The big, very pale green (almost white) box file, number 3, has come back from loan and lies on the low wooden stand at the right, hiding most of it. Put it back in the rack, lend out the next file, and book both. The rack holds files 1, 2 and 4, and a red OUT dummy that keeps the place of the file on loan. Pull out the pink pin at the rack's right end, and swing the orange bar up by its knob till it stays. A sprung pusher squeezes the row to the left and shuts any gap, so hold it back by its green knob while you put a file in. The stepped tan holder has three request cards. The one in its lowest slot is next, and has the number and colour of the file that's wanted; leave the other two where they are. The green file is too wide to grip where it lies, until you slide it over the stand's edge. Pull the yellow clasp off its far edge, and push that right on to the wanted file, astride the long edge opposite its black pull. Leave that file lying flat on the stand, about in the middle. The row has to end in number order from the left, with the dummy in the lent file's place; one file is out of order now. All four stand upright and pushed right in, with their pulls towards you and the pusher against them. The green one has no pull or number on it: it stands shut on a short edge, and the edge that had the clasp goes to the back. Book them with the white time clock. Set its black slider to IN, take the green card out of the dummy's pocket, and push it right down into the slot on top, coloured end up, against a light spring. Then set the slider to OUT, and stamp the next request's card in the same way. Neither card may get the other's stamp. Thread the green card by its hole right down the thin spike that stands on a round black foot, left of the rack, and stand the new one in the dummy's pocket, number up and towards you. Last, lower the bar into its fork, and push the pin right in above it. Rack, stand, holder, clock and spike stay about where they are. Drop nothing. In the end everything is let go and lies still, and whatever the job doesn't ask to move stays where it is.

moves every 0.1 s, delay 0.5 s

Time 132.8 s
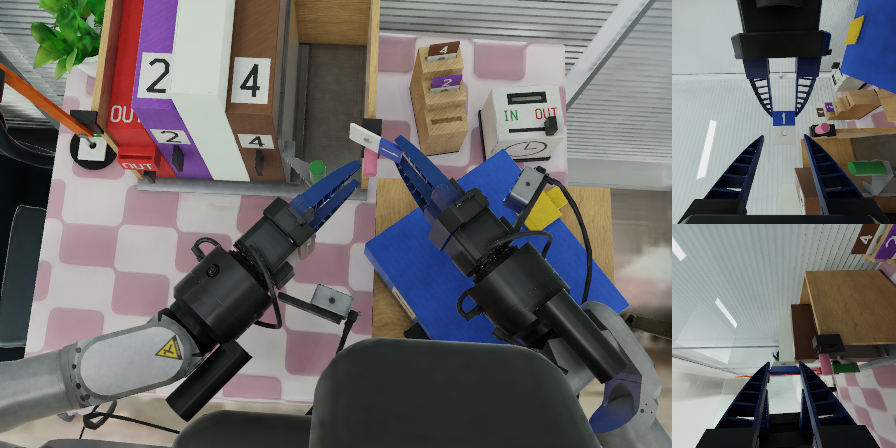C576 R515695322440500580500600500042e598704211 L503696315571501570500600499058e393686243

L515500515501501500500
L515500515
L515500515
L509500509500500500494
L502500503500500500494
L499501500500500500487
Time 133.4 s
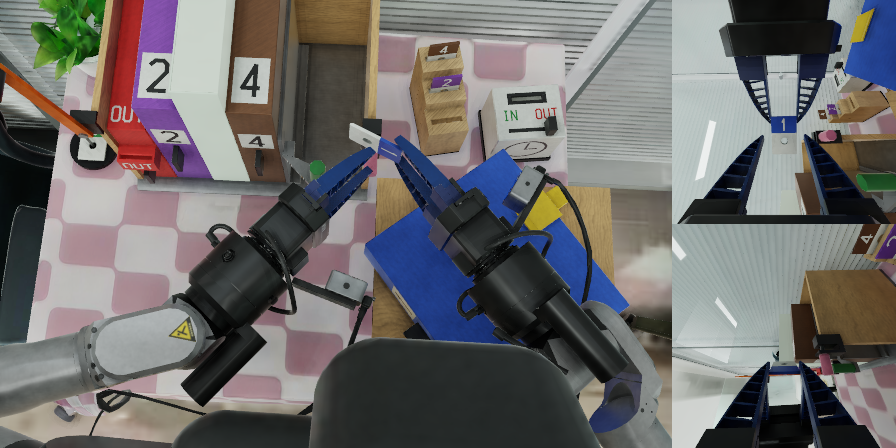C576 R515695322440500580500600500042e598704211 L509696321571500570500600499058e397688249

L499501500500500500487
L499502500500500500487
L499501501500500500487
L500501501500500501487
L500501501500500501494
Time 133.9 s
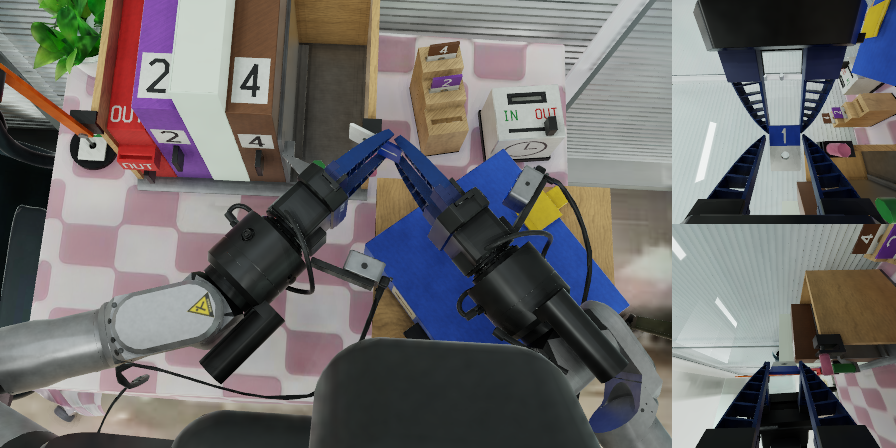C576 R515695322440500580500600500042e598704211 L512695324572500570500600500050e400690254

L499500501500500500494
L499500500500500500494
L499501500500500500504
hold
hold
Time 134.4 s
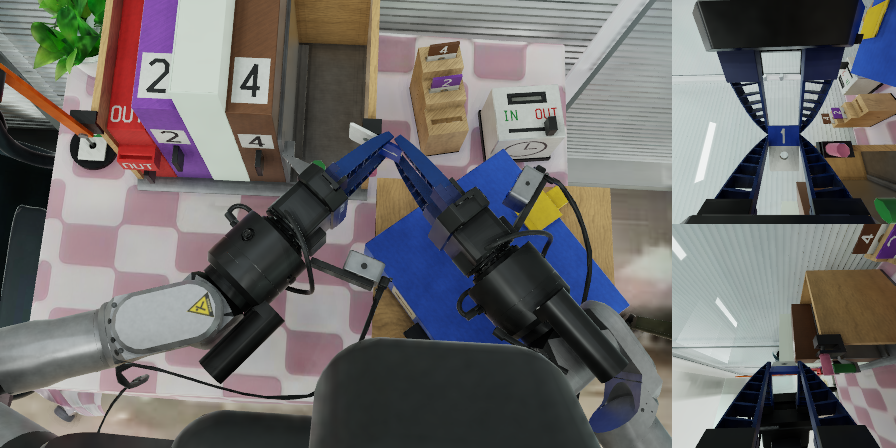C576 R515695322440500580500600500042e598704211 L513696324572500569500600500041e400690254

R500500500500500500518
R500500500500500500518
R500500500500500500512
hold
hold
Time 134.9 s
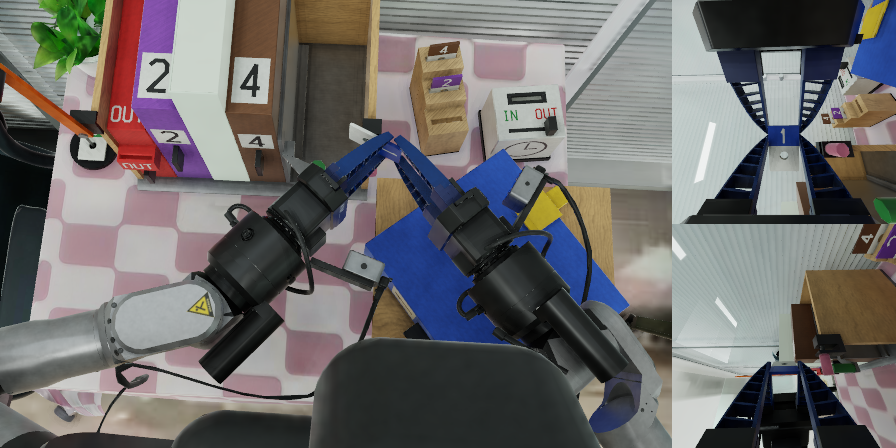C576 R515695322440500580500600500042e598704211 L512696324572500569500600499041e400690254

hold
hold
hold
hold
R509500488 L489500491499500499500
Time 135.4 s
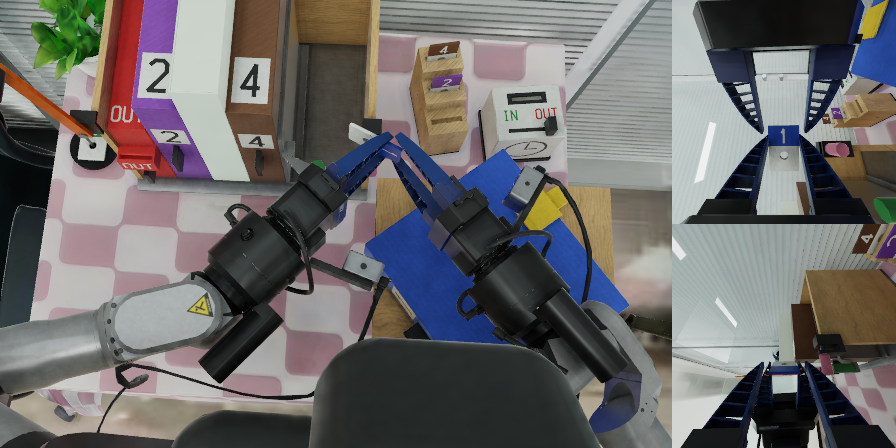C576 R515695322440500580500600500059e599703210 L512696324572500569500600500041e400690252

R517500477 L478500482
R523501474 L471504483493496490500
R525501476 L468508489487493481500
R516508486498495493500 L466513494483492477500
R506515495496491486500 L464514497481491475500
R495515505497490483494 L464514498481490474500
R487515510497489483494 L465514498482490475500
R484514512497488484489 L461514500483490474500
R484514513497488483492 L458515501484490473500e498493479
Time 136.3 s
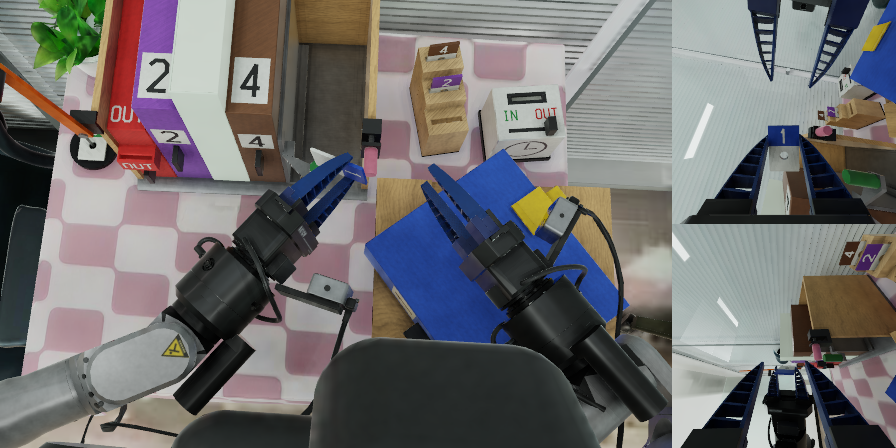C576 R524696312439501579501600500059e609693204 L500697317568494573521597488041e396692234

R484514513497489484491 L453519505488490474500e498493486
R484512512498489484495 L447519510492489474500
R491506508499494491500 L447520514496490478500
R497499504 L448520516499490481500
Re501495503 L448518518502490483500
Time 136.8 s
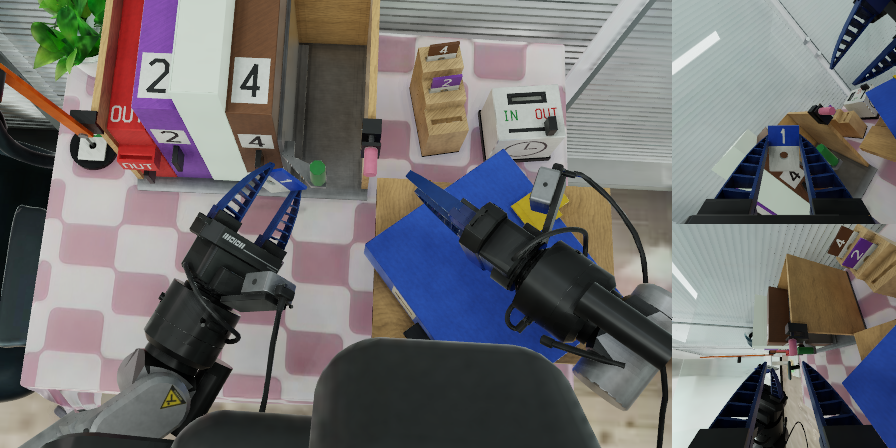C576 R520706314429526565531595496049e621681222 L481703316549489586569565468041e398694215

Re502495503 L449518519503491484500
L455517518503492486500e512515506
L460515516503492487500e514516504
L468512517502493490500
L479511519502495493500
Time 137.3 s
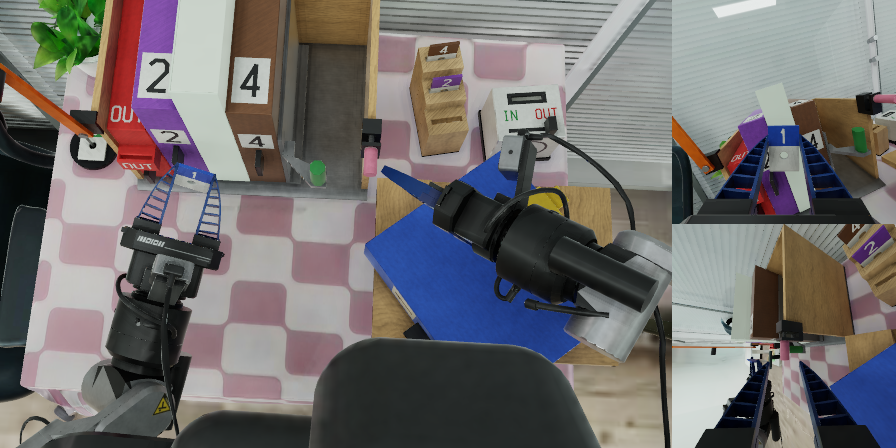C576 R515710317427540556547588498042e622674239 L453713321525479595595524480041e398693213

L490509520502497496500
L499509520
L503504512
L503500504
L502500501
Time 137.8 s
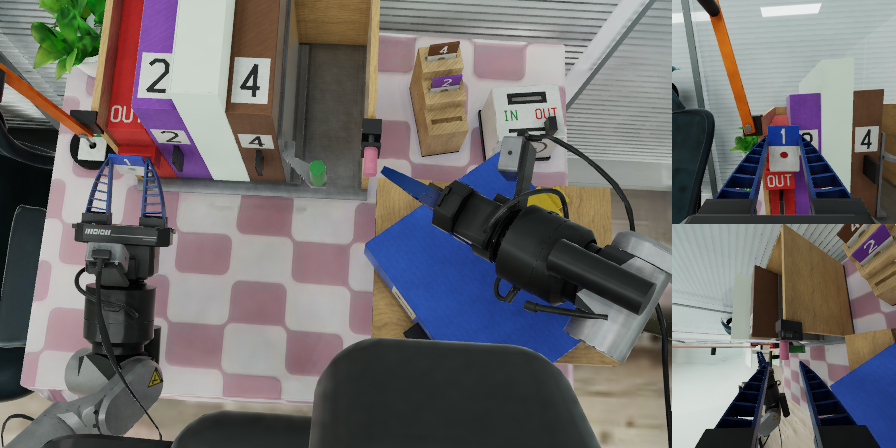C576 R515710317427540556547588498042e622673239 L431722329506471596600502494041e403699217

L502500501
L502499500
L502499500
L502499500
L502499500
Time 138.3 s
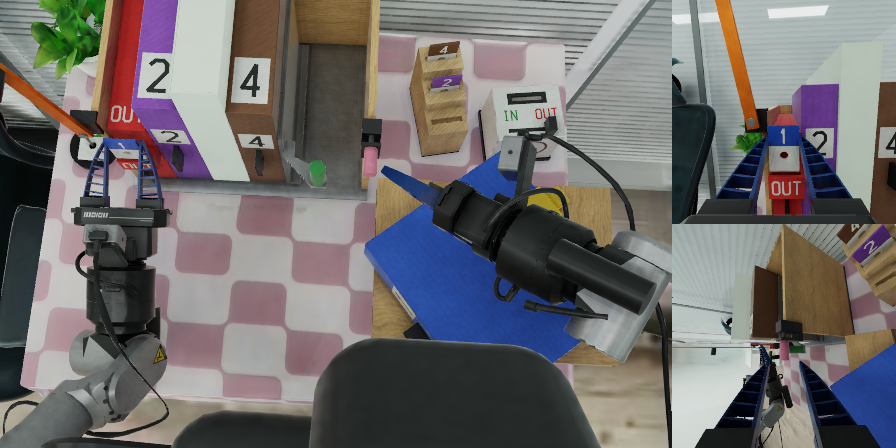C576 R515710317427540556547588498042e622673239 L429725335504470595600500496041e406703223

L502500500
L502500500
L502500500
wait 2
L502500502
L503500503
L503501503
L502503501
L501504500
L501503501
L502503501
L502503500
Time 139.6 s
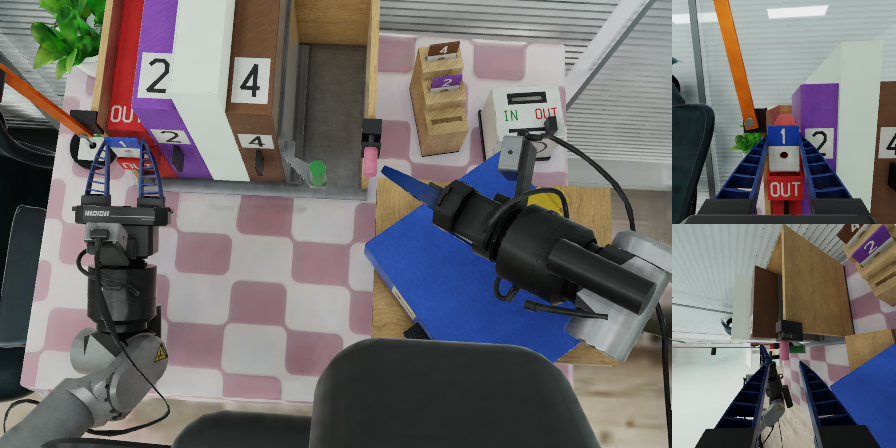C576 R515710317427540556547588498042e622673239 L430725336504470595600500496041e406703223

L501505500
L500506501
L501503500
hold
hold
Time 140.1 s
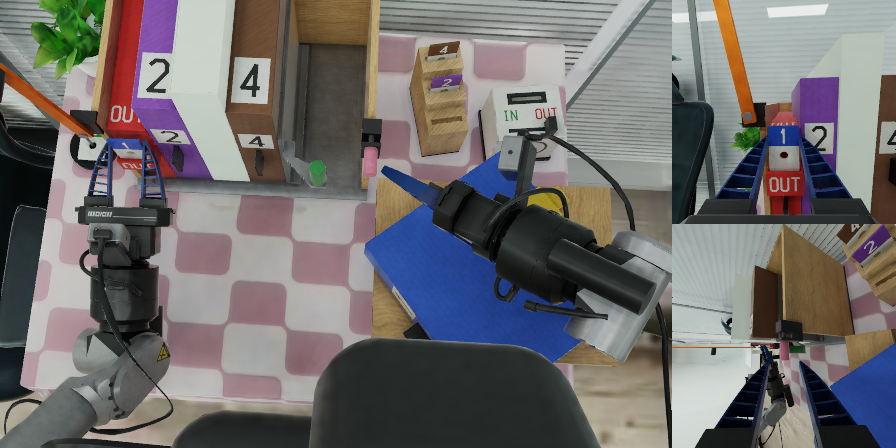C576 R515710317427540556547588498042e622673239 L430727336504470595600500496041e407704224

hold
L501503500500501500490
L501508500
R495504510500500500495 L501511500
R489508519500500500495 L501512500
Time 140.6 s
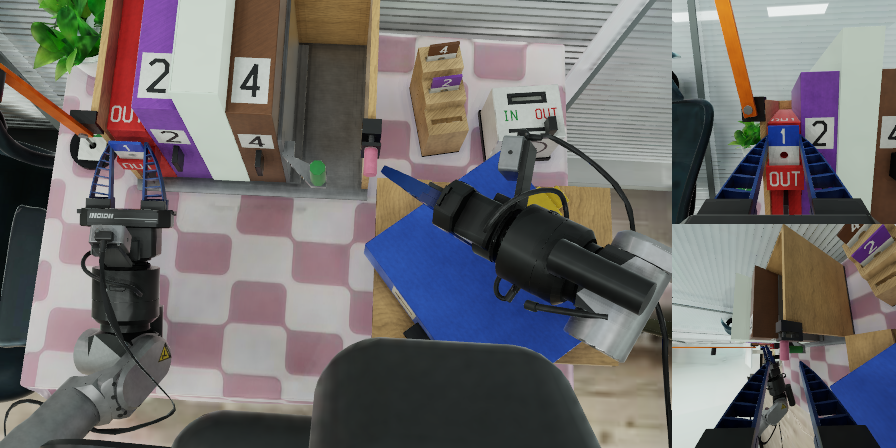C576 R515710317427540556547588498042e622674240 L430729336504470595600500496041e408705225

R482510519 L501508501500500500517
R479511517 L501503501500500500517
R486506509500499500469 L500499500501500500511
R495501502500499500469
R499500500500500500482
R500501500500500500491
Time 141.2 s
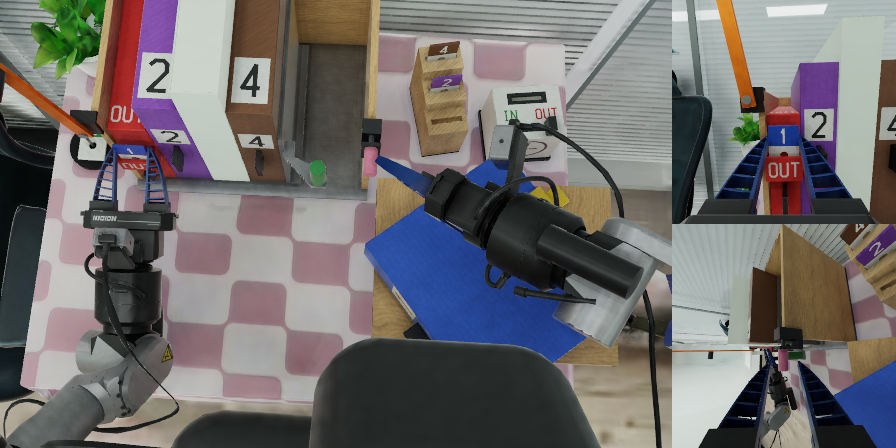C576 R512713323428540557547588498038e619677244 L430733336505470595600500495046e410706227

R500501499500500500491
R500501499500500500491
L499499482
L497498462
L489484461
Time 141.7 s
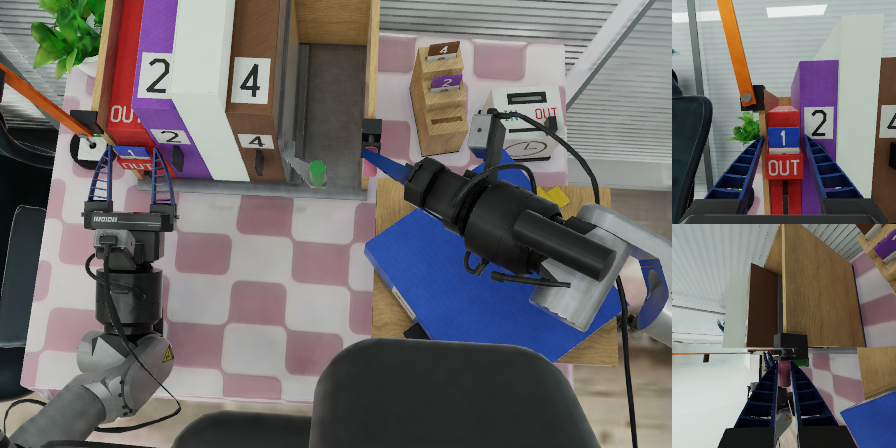C576 R508714325427540556547588498016e615680248 L430733336505469595600500495057e410706226

L483466469
R499500493 L479449485
R498500486 L479444495501500500500e475465477
R498500482 L479439500502500500493e478464481
R498500482 L477439500501499500493
R498500482 L478439500501500500494
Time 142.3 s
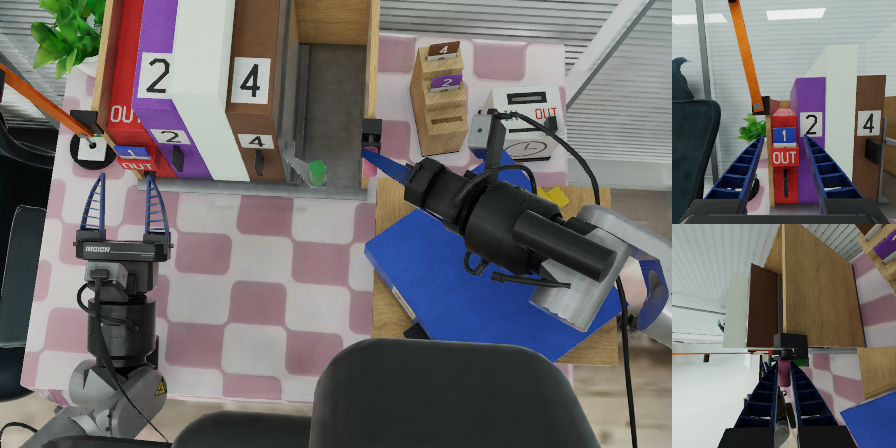C576 R508714325427539556547588499016e615681247 L427725322505469595600500495057e404699216

R498499482 L480439500
R498499489 L483446500501500501500e488458490
R498498497 L485453500e494465488
R499498500 L490474499
L498493499
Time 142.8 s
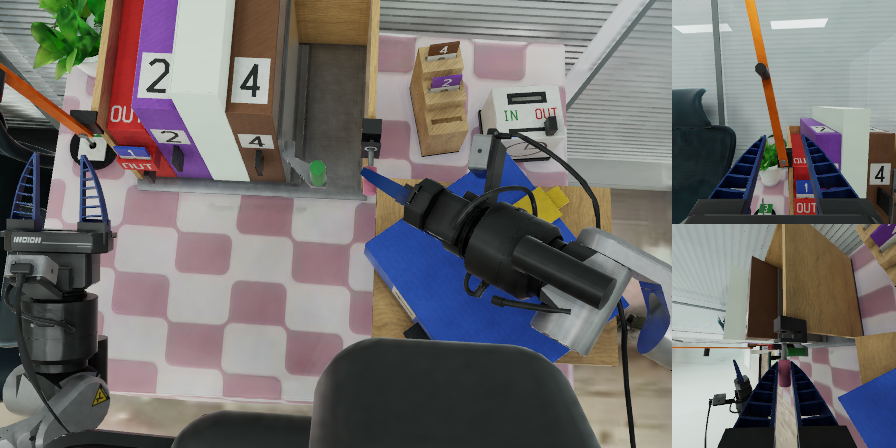C576 R508714318428540556547588499016e616683242 L416694321504467594600499495050e392680207

hold
R499498500
R499498500
hold
hold
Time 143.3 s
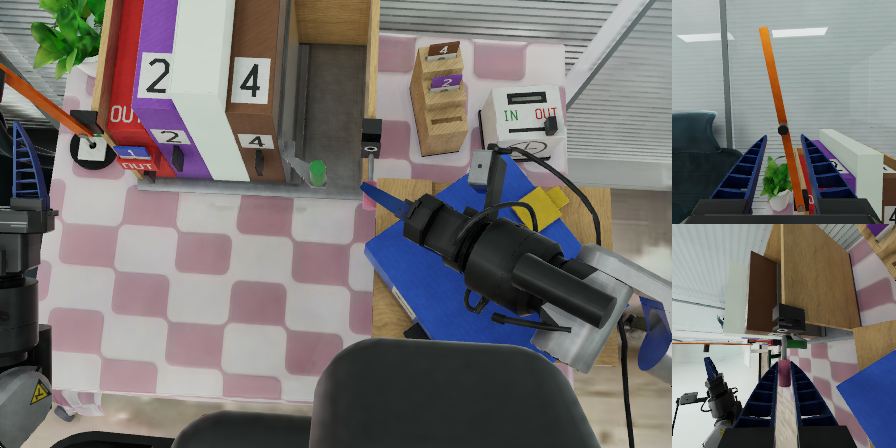C576 R508714315428540556548588498016e616684239 L410675321504465594600500495049e387664204

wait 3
R500500500500500500504 L501496511500500500494
L502492522501501499494
L503487526502501500494
L503489526
L502492516501500500488
L501496505501500500488
L500501500500500500488
L500501500500500500488
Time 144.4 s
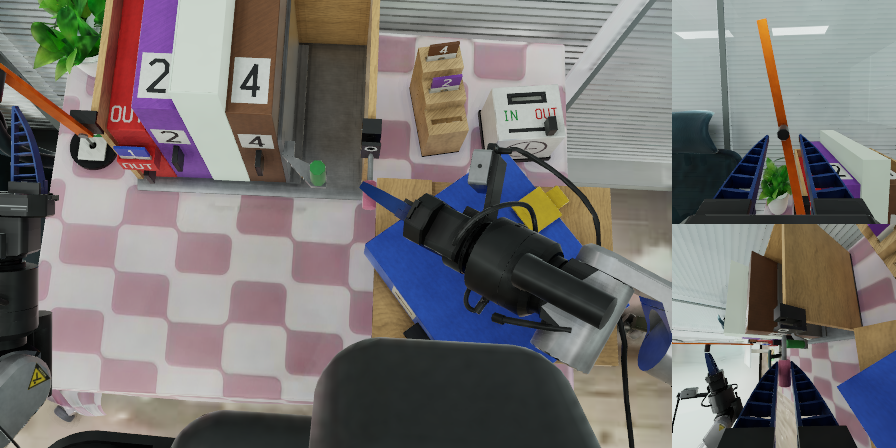C576 R508714315427540556547588498017e616684239 L410674328505466594600499495042e386666207

L500501500500500500488
L500500500500500500488
L500500500500500500490
L500500500500500500494
L500500500500500500494
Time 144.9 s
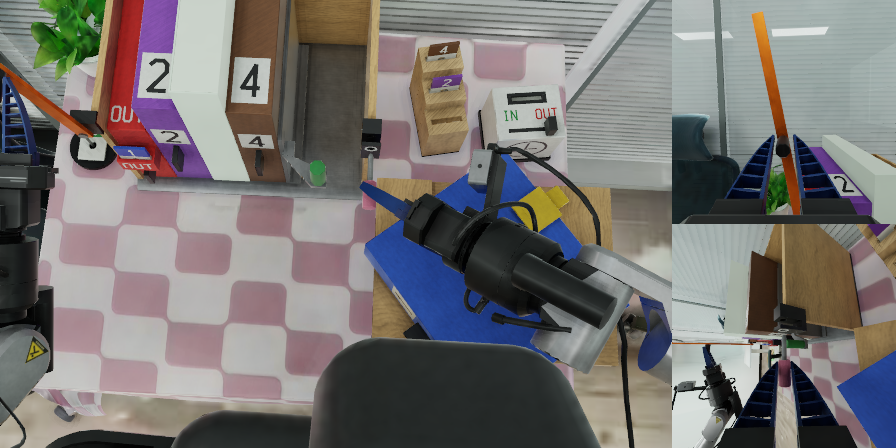C576 R508714315427540556547588498017e616684239 L410672332505465594600499495024e385667211

L500500500500500500494
L500500500500500500504
L509499499
L519498498
L528498498e507521497
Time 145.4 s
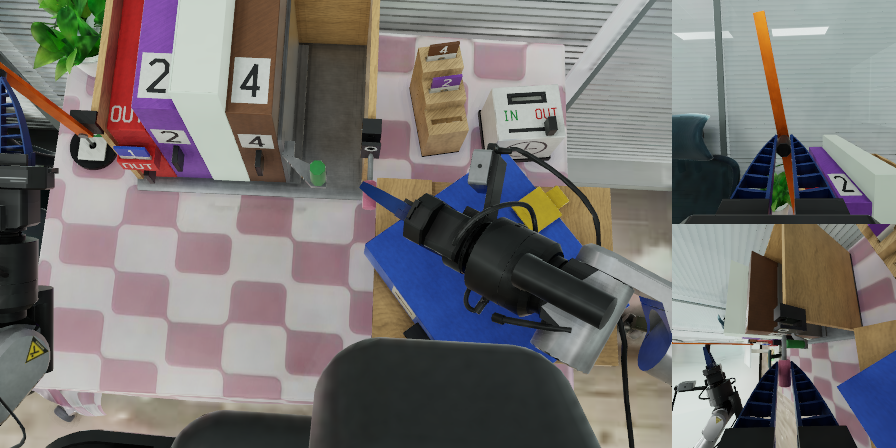C576 R508714315427540556547588498017e616684239 L410672332505465594600499495018e385668211

L532500497e509526498
L536503497
L539506496
L542511496
L544515496
L544522496e530544501
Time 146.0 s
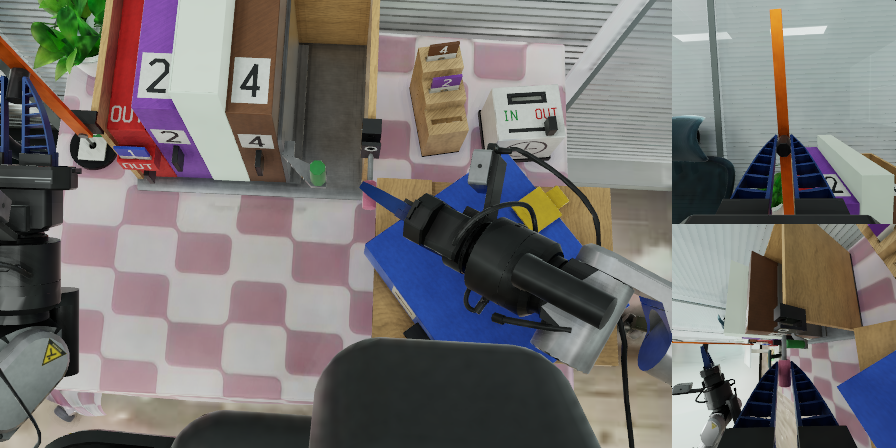C576 R508714315427540556547588498017e616684239 L420671331504465594600501495018e388675211

L542526496e534542499
L539532496
L536535496
L530538497
L526540497
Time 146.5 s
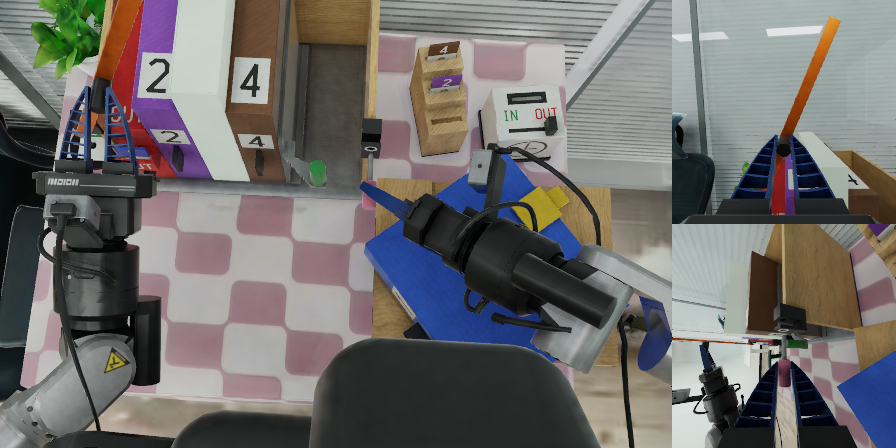C576 R508714315427540556547588498017e616684239 L439676330505465594600501495018e395689214

L520540498
L516539498e521514502
L511535499e518511502
L507532499
R500500503 L504526499
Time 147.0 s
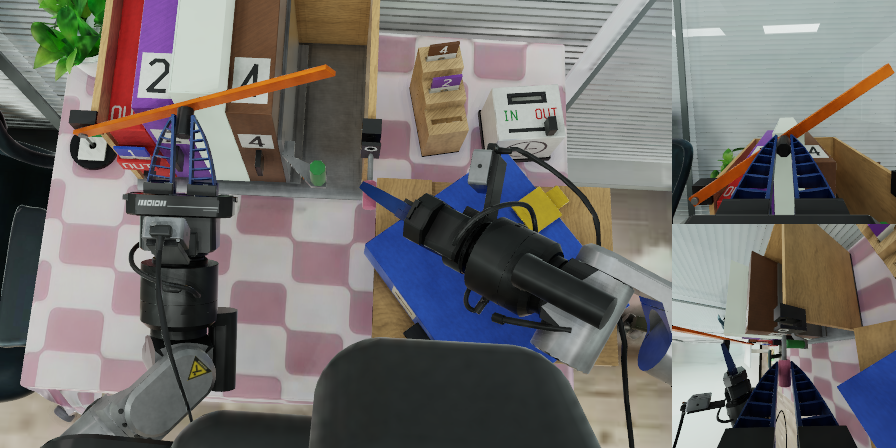C576 R508714315427540556547588498017e616684239 L457694330505465594600499495018e410705216

R500500505 L503523500
R501500507 L502512500
R501501506 L501502500
R501501507 L501502500
R501501507 L501502500
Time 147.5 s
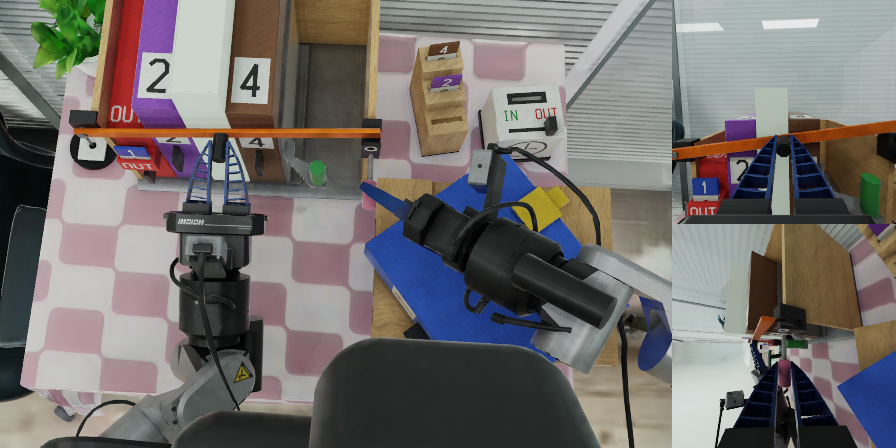C576 R508714315427540556547588498017e616684240 L463712329505466594600499495018e419711218

R501501509 L501502500
R501500511 L501502500
R502500512 L501502500
R502500513 L501502500
R501500513 L501501500
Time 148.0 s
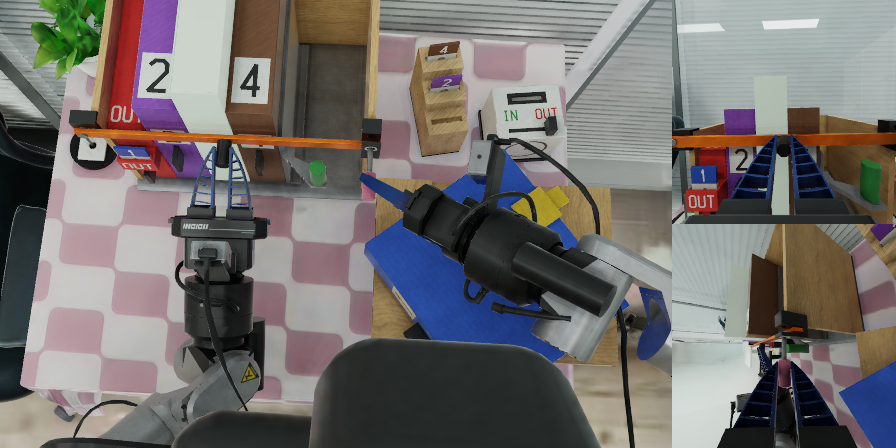C576 R508714318427540556547588498017e616683242 L463716329504465594600499495018e420712220

R501500513 L501501500
R501500508 L501501500
R501500503 L501502500
L501501500
L501501500
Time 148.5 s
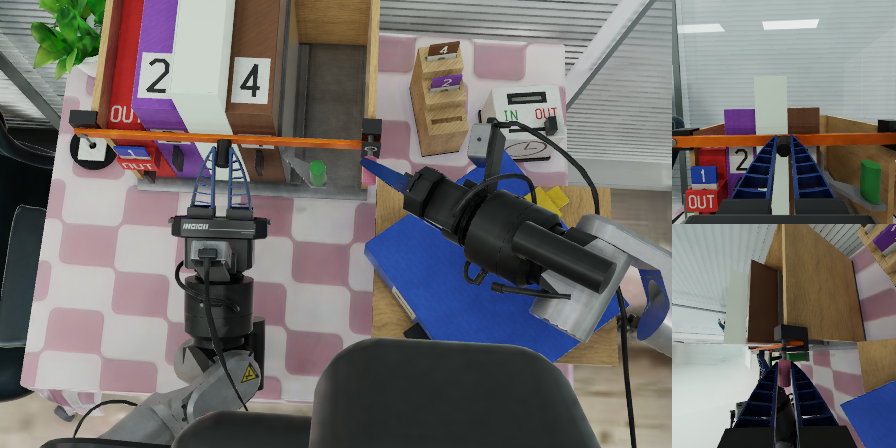C576 R508714323427540556547588498017e615681246 L463716329504465593600499495018e420712220

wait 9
R500500501500500500525 L501501500499500500529
R500500501500500500525 L501501500499500500529
R500501499500500500516 L500498499501500500517
R500502499 L500497499
R500502499 L499497499
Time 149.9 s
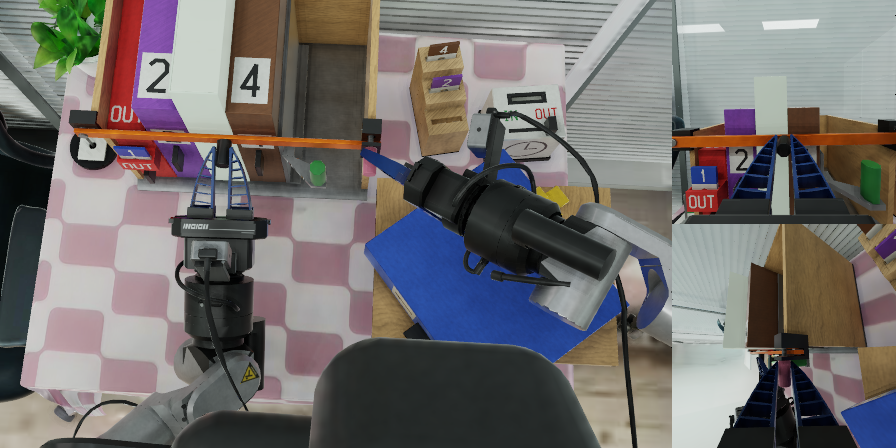C576 R508714325427540556547588498017e615680248 L463716329504465593600499495018e420712220

R500502498 L499496500
R500502498 L499496500
R500502498 L499497500
R500502498 L499497500
R509496490 L498501486
